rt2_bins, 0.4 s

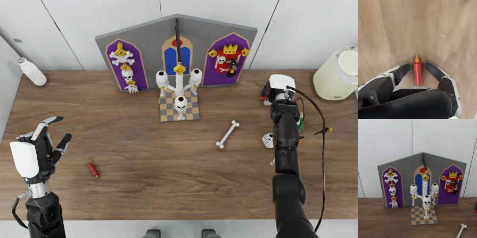R 615 -342 8, 1 -1 -100, 100 -5 1, 24, tips -8 133 178, -5 177 172, -12 129 110, -34 125 105, -51 127 109. L 398 318 232, 75 -58 -32, 45 9 89, 50, tips 56 120 171, 51 192 164, 41 131 105, 62 128 97, 78 128 96. Camera 149 0 849, 41 0 -91, -1 -100 0

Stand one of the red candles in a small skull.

0 129 128 131 130 126 128 255 129 134 126 129 123 126 128 128 128 128 128 128 128 128 128 128 128 128 128 128 128 114 128 128 128 128 128 128 128 128 128 128 128 128 128 128 128
